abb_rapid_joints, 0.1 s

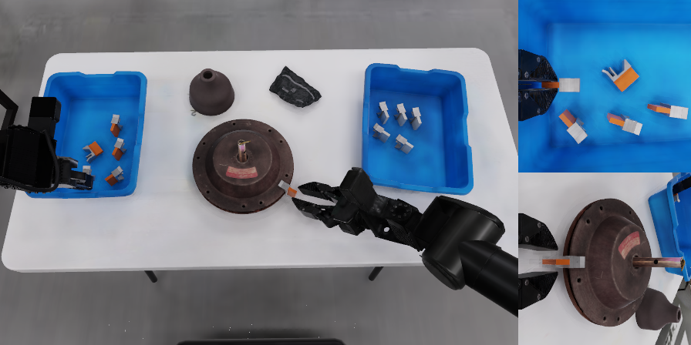R joints -23 -51 62 -96 -36 9 13, 421 -94 47, 43 68 -60, 85 -53 0, 25. L joints -59 61 -77 -79 105 53 27, 454 389 57, 19 0 -98, -2 -100 0, 7. Camera 147 5 864, 38 -1 -93, -1 -100 0
T_ROB_R: MoveAbsJ [-23.4,-50.9,61.7,-95.7,-36.1,9.4,13.2], vmax, fine, tool0;
T_ROB_R: g_MoveTo 24.7;
T_ROB_L: MoveAbsJ [-59.4,60.8,-77.0,-78.5,105.2,53.1,27.3], vmax, fine, tool0;
T_ROB_L: g_MoveTo 6.7;

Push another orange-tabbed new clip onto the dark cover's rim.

T_ROB_R: MoveAbsJ [-22.9,-55.4,61.1,-101.3,-35.3,9.3,11.8], vmax, fine, tool0;
T_ROB_R: g_MoveTo 25.2;
T_ROB_L: MoveAbsJ [-63.3,62.8,-76.2,-85.6,104.4,58.9,26.9], vmax, fine, tool0;
T_ROB_L: g_MoveTo 0.0;
